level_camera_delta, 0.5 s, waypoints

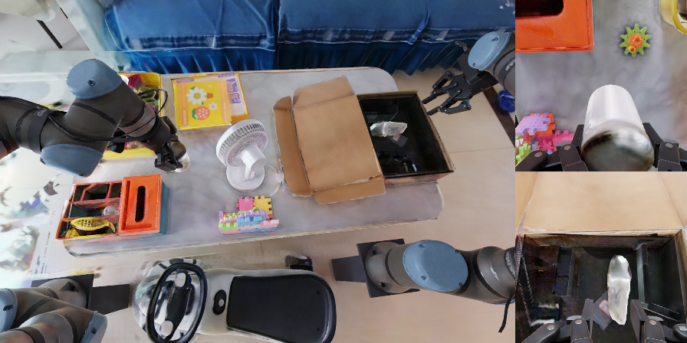R 602 621 501, -41 91 -5, -11 0 99, 41. L -178 642 308, 24 97 2, -10 0 99, 60. Camera 827, 7 92 38, 100 -7 0

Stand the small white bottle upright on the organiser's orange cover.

R500500500500500500501 L387496432500500500460
